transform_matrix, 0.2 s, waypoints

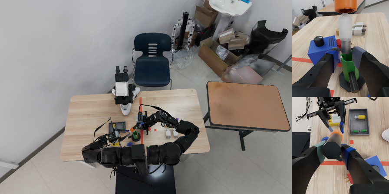R 234 26 277, -2 75 -67, 100 2 -1, 21. L 232 97 156, 29 -96 -5, -95 -28 -15, 19. Camera -182 -38 1380, 51 0 -86, -4 -100 -2
right matrix: -0.005 1.000 -0.019 0.234 0.665 0.017 0.747 0.026 0.747 -0.009 -0.665 0.277; gripper: 0.021
left matrix: -0.132 -0.949 0.285 0.232 -0.087 -0.275 -0.957 0.097 0.987 -0.152 -0.047 0.156; gripper: 0.019

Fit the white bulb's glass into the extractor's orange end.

right matrix: -0.003 1.000 -0.021 0.235 0.668 0.018 0.744 0.026 0.744 -0.012 -0.668 0.276; gripper: 0.000
left matrix: -0.132 -0.947 0.291 0.232 -0.084 -0.282 -0.956 0.094 0.988 -0.151 -0.042 0.165; gripper: 0.000
